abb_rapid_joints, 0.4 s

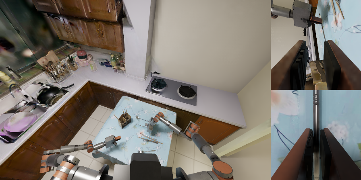R joints -38 80 34 -58 47 73 -25, 526 -96 58, 16 19 -97, 95 -29 10, 7. L joints -83 -38 145 -108 135 21 -73, 360 214 153, 48 -85 -21, -10 18 -98, 17. Camera -71 32 1318, 69 3 -72, 3 -100 0
T_ROB_R: MoveAbsJ [-37.8,79.9,33.8,-57.9,47.4,72.9,-24.9], vmax, fine, tool0;
T_ROB_R: g_MoveTo 6.8;
T_ROB_L: MoveAbsJ [-82.6,-37.5,145.2,-107.5,135.5,21.0,-72.5], vmax, fine, tool0;
T_ROB_L: g_MoveTo 16.5;

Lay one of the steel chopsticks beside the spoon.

T_ROB_R: MoveAbsJ [-33.1,87.9,38.6,-36.3,45.0,65.1,-33.3], vmax, fine, tool0;
T_ROB_R: g_MoveTo 0.0;
T_ROB_L: MoveAbsJ [-82.6,-37.7,145.3,-107.7,135.4,20.9,-72.6], vmax, fine, tool0;
T_ROB_L: g_MoveTo 16.1;
